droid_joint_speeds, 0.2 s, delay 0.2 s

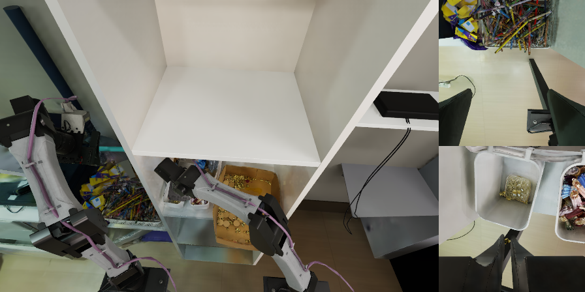R joints 60 127 116 -51 12 57, 269 179 149, 41 30 -86, 8 -95 -30, 7. L joints 37 97 126 -92 16 33, 273 447 351, 50 3 -86, 0 -100 -3, 87. Camera -93 0 899, 64 3 -77, 7 -100 2

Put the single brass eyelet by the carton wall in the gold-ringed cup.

[-0.11, 0.26, 0.11, 0.08, -0.24, 0.17, 0.99, 0.00, 0.00, 0.00, 0.00, 0.00, 0.00, 0.00]
